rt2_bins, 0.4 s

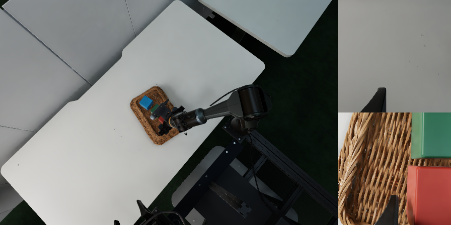R 269 -89 102, 32 2 -95, 2 -100 -1, 75. L 127 275 296, 80 -18 -57, -15 -98 9, 97. Camera 154 29 1018, 14 -16 -98, -75 -66 0

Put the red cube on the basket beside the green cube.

0 125 126 178 128 128 129 61 128 128 128 128 128 128 0
